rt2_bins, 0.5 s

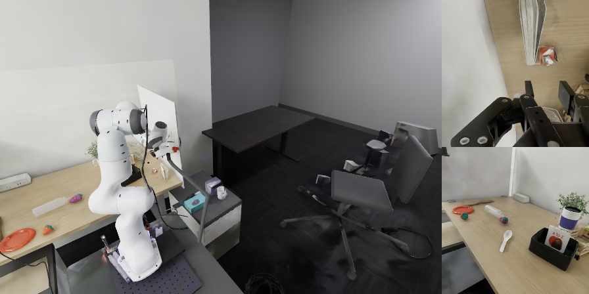R 504 -373 178, 45 -5 -89, 11 99 1, 35. Camera -762 91 958, 68 -56 -48, -64 -77 0

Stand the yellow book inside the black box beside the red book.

0 122 131 88 107 181 125 76
